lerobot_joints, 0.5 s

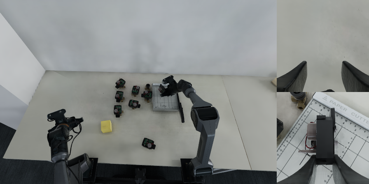R joints 8 121 -86 27 38 -44, 485 -172 51, 36 31 -88, 55 -83 -6, 20. L joints 25 44 -29 -2 40 1, 197 386 171, 58 28 -77, 44 -90 -1, 45. Camera -94 -2 937, 54 2 -84, 4 -100 0
{"right_j1.pos": 7.7, "right_j2.pos": 121.2, "right_j3.pos": -85.9, "right_j4.pos": 27.4, "right_j5.pos": 37.8, "right_j6.pos": -44.0, "right_grip.pos": 20, "left_j1.pos": 25.1, "left_j2.pos": 43.9, "left_j3.pos": -29.2, "left_j4.pos": -1.5, "left_j5.pos": 39.6, "left_j6.pos": 1.1, "left_grip.pos": 46}

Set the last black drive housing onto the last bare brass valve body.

{"right_j1.pos": -3.7, "right_j2.pos": 116.1, "right_j3.pos": -84.9, "right_j4.pos": 28.6, "right_j5.pos": 43.3, "right_j6.pos": -54.7, "right_grip.pos": 6, "left_j1.pos": 25.1, "left_j2.pos": 43.9, "left_j3.pos": -29.2, "left_j4.pos": -1.5, "left_j5.pos": 39.6, "left_j6.pos": 1.1, "left_grip.pos": 46}
